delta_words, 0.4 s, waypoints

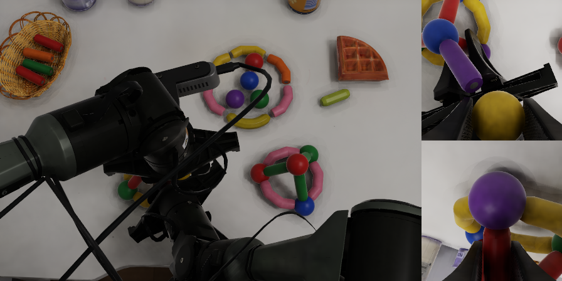R -75 755 223, -29 67 68, -78 25 -58, 17. L -47 637 205, 8 99 8, 98 -9 16, 33. Camera 805, -1 93 36, 100 1 0

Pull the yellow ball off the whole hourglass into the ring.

R right 2 down 2 away 1 tipaway 0 close 12 L right 9 up 27 near 6 tipaway 0 close 12
